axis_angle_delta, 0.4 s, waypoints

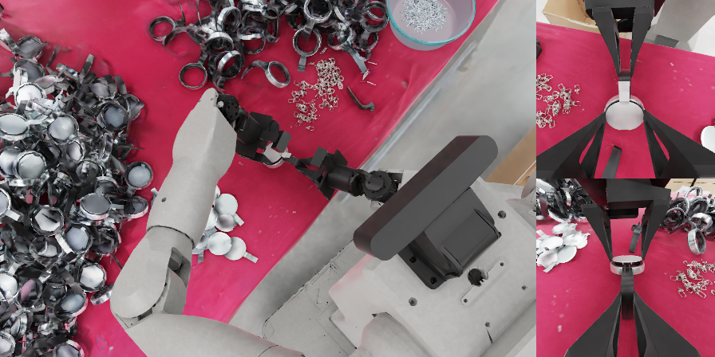R 384 -99 41, 82 31 -47, 36 -93 1, 17. L 456 -71 54, -51 -25 -82, -37 93 -5, 55. Camera 157 208 1398, 18 -16 -97, -68 -73 -1

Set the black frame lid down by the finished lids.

right position: 0.0 0.0 0.0; gripper: 0.0
left position: 0.3 0.0 -0.2; rotation: 0.40 -0.88 0.26 0.1; gripper: 4.4
